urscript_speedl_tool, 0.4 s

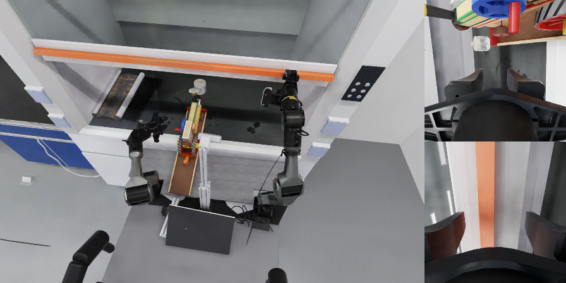R 284 589 701, 12 14 98, -1 99 -14, 71. L -236 916 770, 41 44 80, -10 89 -44, 37. Camera 1108, 1 82 58, 100 -1 0

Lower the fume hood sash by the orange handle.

speedl(in_tool([0.000, 0.000, 0.000, 0.00, 0.00, 0.00]), a=5) # right
rq_move(48) # right
speedl(in_tool([0.033, 0.021, -0.011, -0.04, 0.09, -0.01]), a=5) # left
rq_move(143) # left
